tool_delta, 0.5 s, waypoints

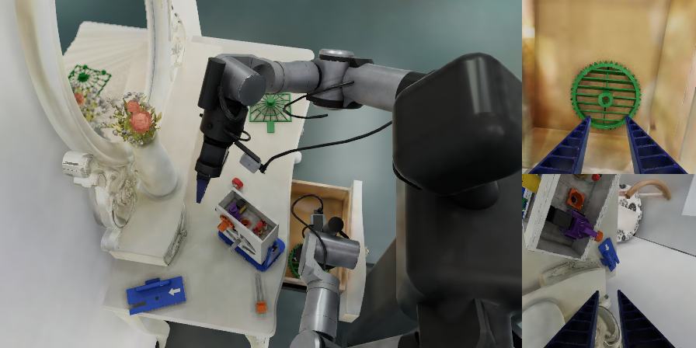R -136 867 432, -23 81 -54, -10 -57 -82, 26. L 153 1191 393, 0 96 28, 100 1 -4, 46. Camera 1124, 0 87 49, 100 0 0

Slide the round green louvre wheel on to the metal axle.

R500500500500500500499 L498495503501500499501
